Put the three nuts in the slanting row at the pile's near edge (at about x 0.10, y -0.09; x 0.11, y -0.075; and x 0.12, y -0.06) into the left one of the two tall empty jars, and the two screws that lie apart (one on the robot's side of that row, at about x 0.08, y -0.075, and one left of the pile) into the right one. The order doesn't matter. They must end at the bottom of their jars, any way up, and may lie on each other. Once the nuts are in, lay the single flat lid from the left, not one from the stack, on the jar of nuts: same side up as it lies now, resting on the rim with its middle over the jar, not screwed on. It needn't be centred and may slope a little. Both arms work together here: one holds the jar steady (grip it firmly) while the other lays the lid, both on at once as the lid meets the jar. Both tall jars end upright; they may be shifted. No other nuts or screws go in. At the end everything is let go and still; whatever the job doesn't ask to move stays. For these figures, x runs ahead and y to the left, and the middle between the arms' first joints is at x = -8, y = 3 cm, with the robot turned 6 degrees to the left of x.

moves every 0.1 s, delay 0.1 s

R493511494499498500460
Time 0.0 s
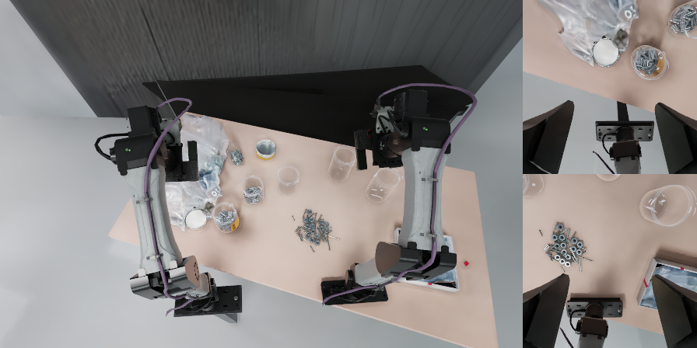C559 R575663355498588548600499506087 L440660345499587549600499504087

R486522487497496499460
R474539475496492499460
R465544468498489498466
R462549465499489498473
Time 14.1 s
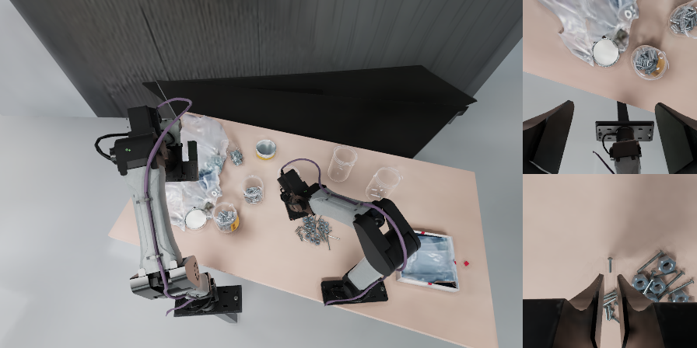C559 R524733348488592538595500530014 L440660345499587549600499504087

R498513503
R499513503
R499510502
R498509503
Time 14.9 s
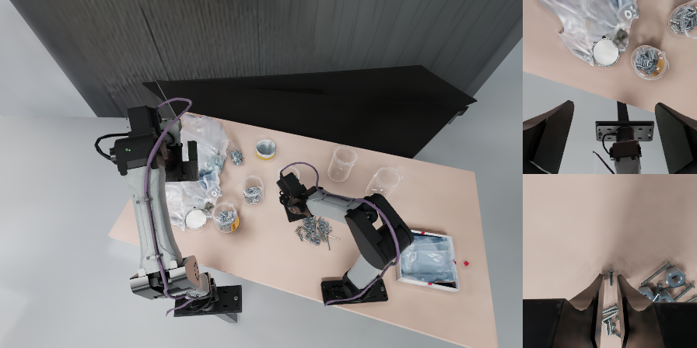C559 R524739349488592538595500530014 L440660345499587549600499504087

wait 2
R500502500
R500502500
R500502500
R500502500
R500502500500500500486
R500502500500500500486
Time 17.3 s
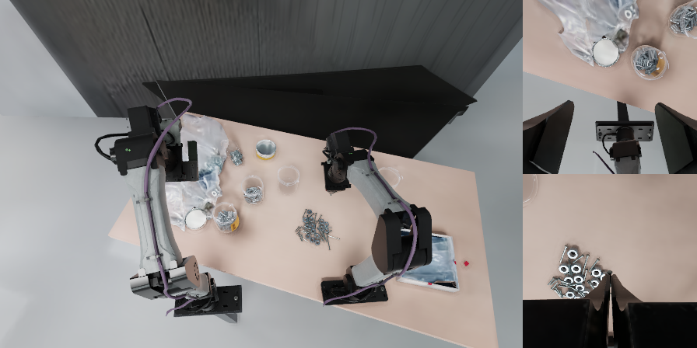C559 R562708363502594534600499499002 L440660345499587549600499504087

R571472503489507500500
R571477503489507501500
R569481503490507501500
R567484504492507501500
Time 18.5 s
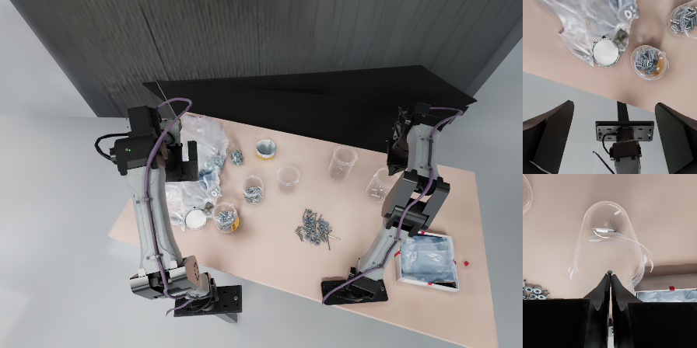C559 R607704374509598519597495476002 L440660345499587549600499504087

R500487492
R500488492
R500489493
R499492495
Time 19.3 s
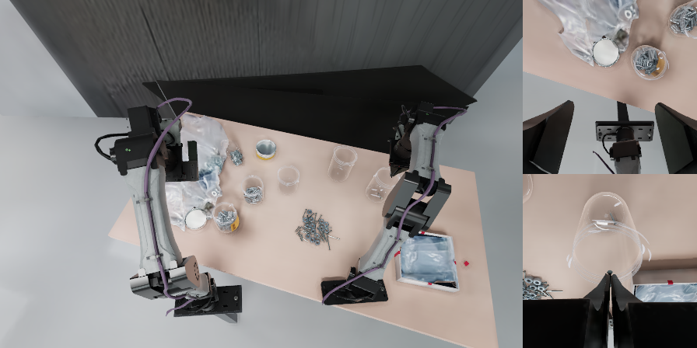C559 R607701372507598517597497477002 L440660345499587549600499504087

R500497501
R500497501
R500497501
R500497501
R500497501
R500497501
R500497501
R501497501
R500507501
R500516501
R500528500
R500537501
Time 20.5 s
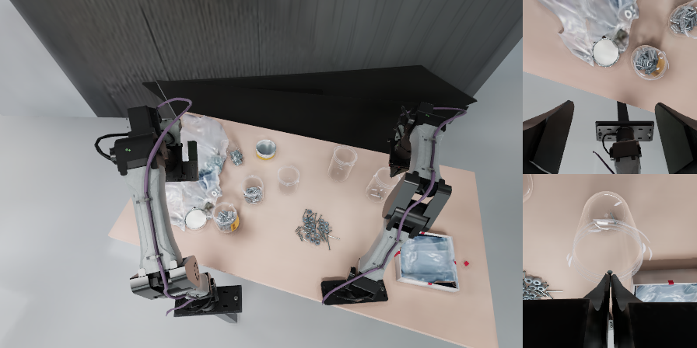C559 R607702371507598518597497477002 L440660345499587549600499504087

R501540504
R502538506
R502531506
R502525506
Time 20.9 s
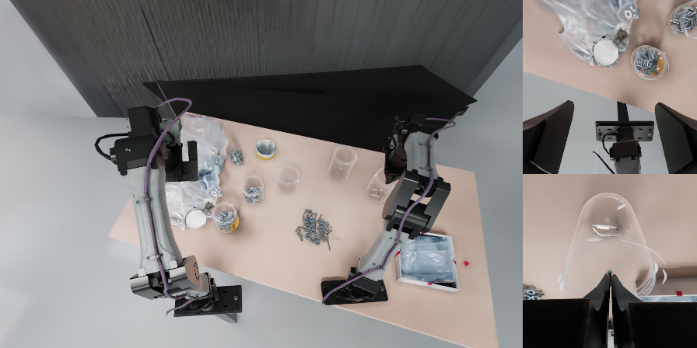C559 R607713370507598516597497477002 L440660345499587549600499504087

R502517505
R501513504
R500511501499501500514
R499511499498501500513
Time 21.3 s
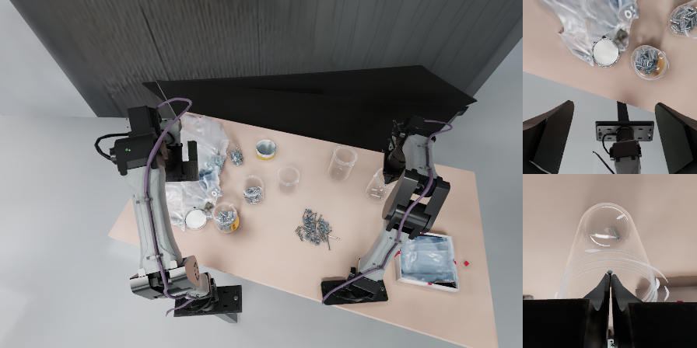C559 R607715372508598519597497477003 L440660345499587549600499504087

R499511498498501500510
R499512498
R499511498
R499508499
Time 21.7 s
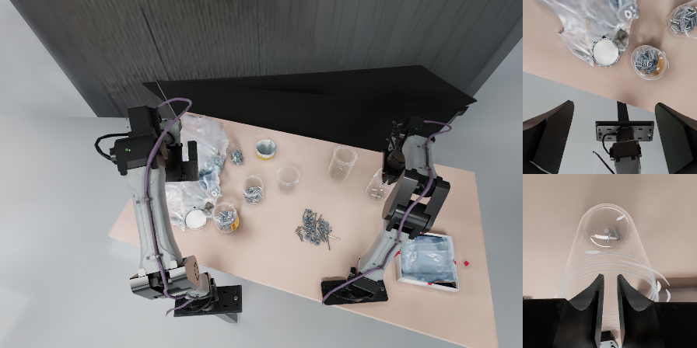C559 R607716371508598518597497477014 L440660345499587549600499504087

R500491500
R500476500
R498455498
R495440495
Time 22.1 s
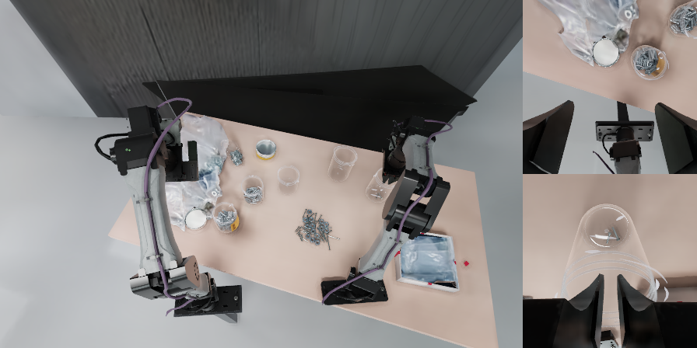C559 R608711373509597521597496477014 L440660345499587549600499504087

R470453475497504501540
R447472456496507503540
R427488442495510503536
R424491442498512501513
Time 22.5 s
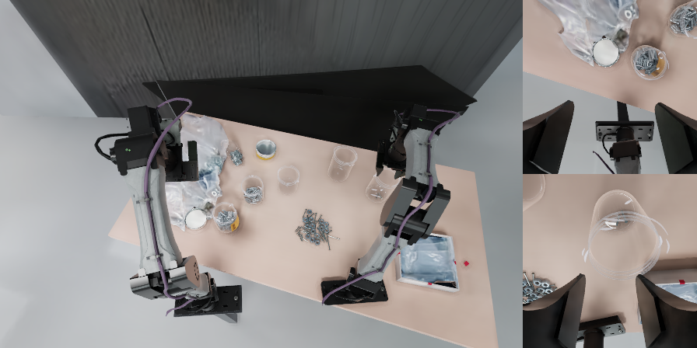C559 R595701365507598520597498474058 L440660345499587549600499504087

R430498447500515500508
R434505450501517499500
R438515454502519499500
R439522457503520498500
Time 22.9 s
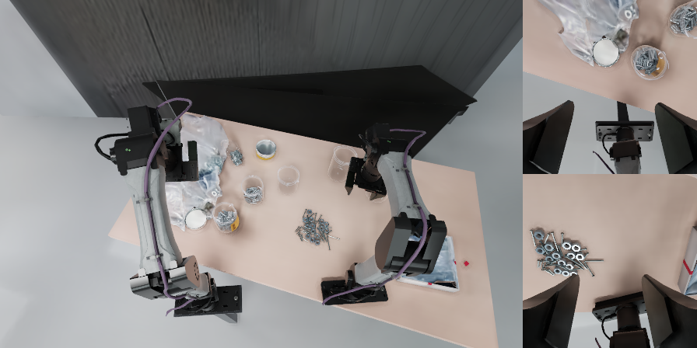C559 R570702347508598518594498467066 L440660345499587549600499504087

R443531462504520498500
R446537466505521498500
R453545472506521498500
R458550478507522499500
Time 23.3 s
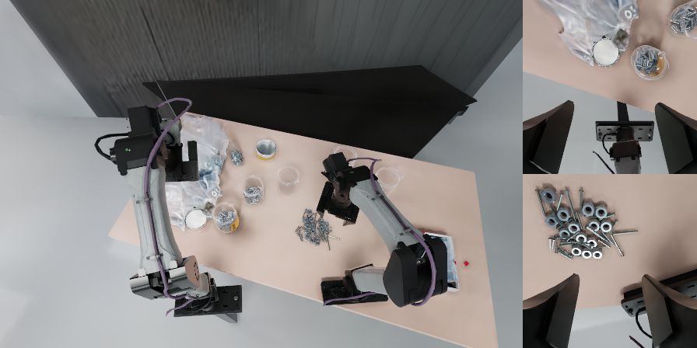C559 R552713333511598516591497459066 L440660345499587549600499504087

R470548489508520499500
R478544497508517500500
R488532506507513500500
R494524509506509499500
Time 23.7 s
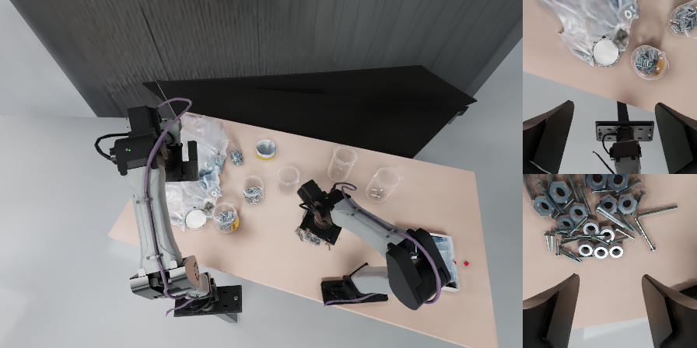C559 R542730325514598517584498446066 L440660345499587549600499504087

R498512509505506499500
R500506507504503498500
R502504504502502497500
R504503501501501497500
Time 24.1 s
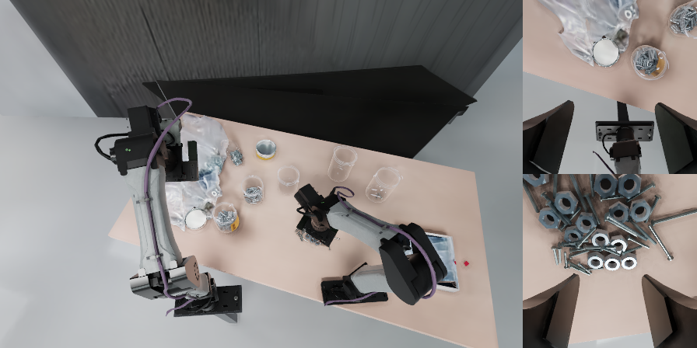C559 R540732327512597521582502442066 L440660345499587549600499504087

R505503499500501496500
R505503498499500496500
R505503498499500496500
R504502498
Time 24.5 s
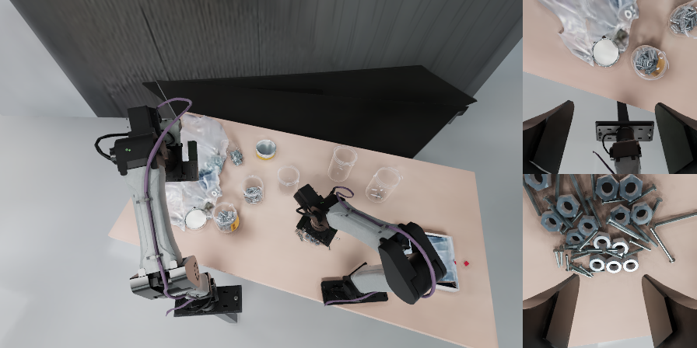C559 R541733328514597521582501442066 L440660345499587549600499504087

R503500499
R502500498
R501500498
R501500498
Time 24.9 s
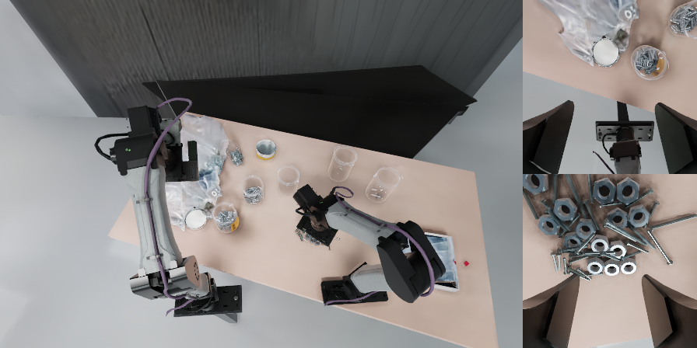C559 R541733328515596521581500442066 L440660345499587549600499504087

R501500498
R501499498
hold
hold
hold
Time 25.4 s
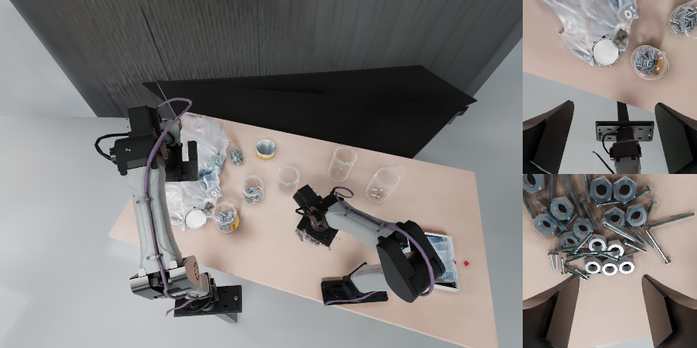C559 R542733327516597521581499442066 L440660345499587549600499504087

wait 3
R499505502
R499511502
R499514502
R499516503
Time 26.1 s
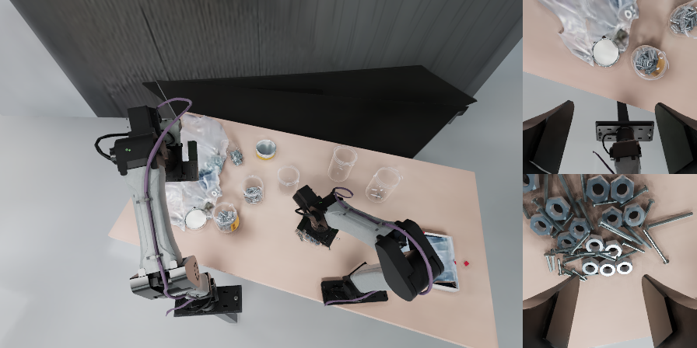C559 R542735326517597519581497442066 L440660345499587549600499504087

R498511504502500502500
R497507505503500502500
R497504505503500502500
R498504504
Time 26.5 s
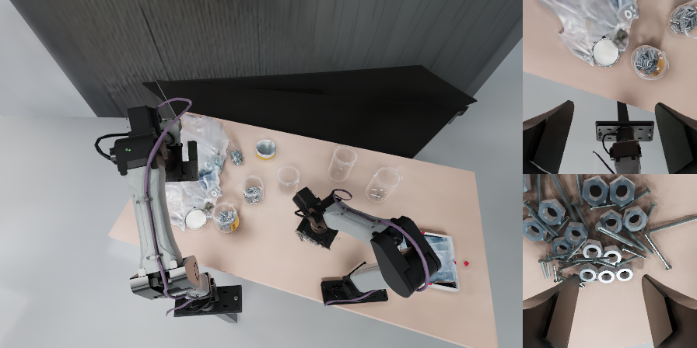C559 R542737326517597519581497442066 L440660345499587549600499504087

R498504504
R499504503
R499503502
R499501502
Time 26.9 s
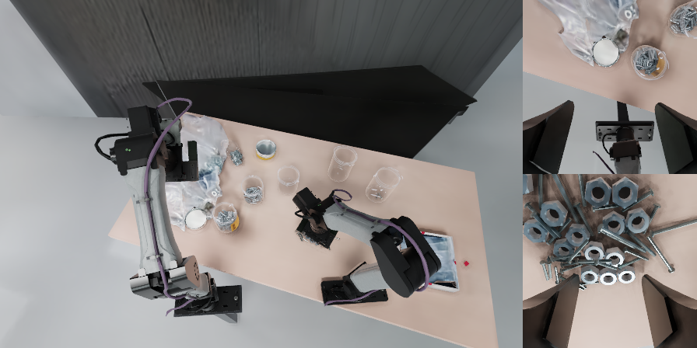C559 R542738327516597520581498442066 L440660345499587549600499504087

R499500502
hold
hold
hold
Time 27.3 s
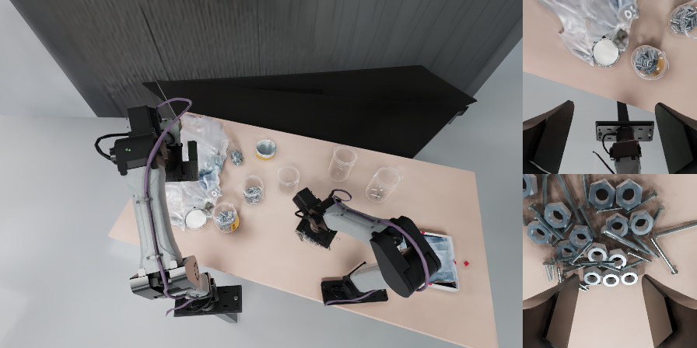C559 R541738327516597521581500442066 L440660345499587549600499504087

hold
R501500499499500500460
R500500499499500500460
R500500499500500500460
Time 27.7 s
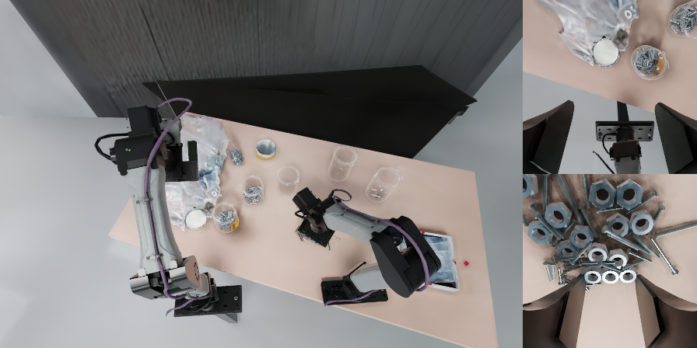C559 R541738328515597521581500442052 L440660345499587549600499504087

R500500499499500500460
R501500499499500500460
R501488499
R501476500
R505460510500499501490
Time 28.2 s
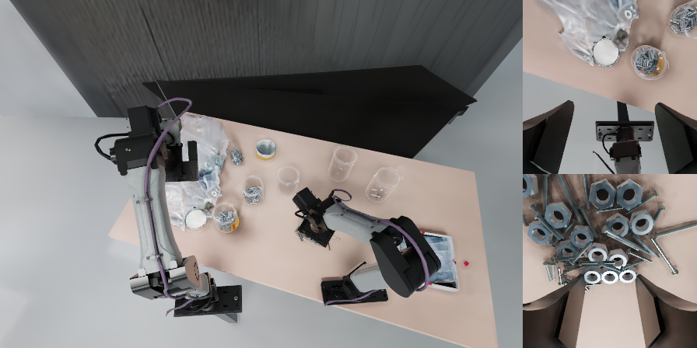C559 R542737327517597520581498442052 L440660345499587549600499504087

R508446522502499502490
R517438537502498504490
R523436543501496504490
R528440547499494504490
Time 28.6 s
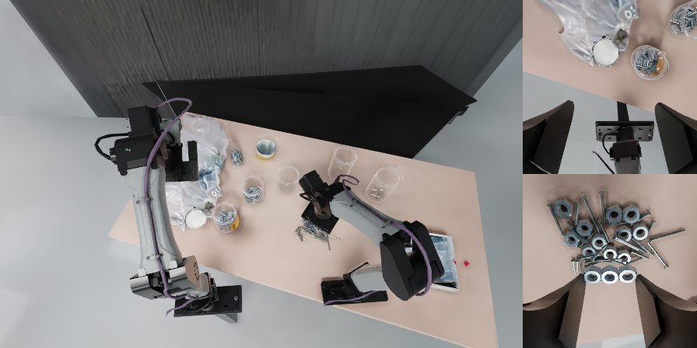C559 R545723338515596524580503439052 L440660345499587549600499504087

R528447548498492503490
R528457550496491504490
R528461553497491504490
R529466558498491505490
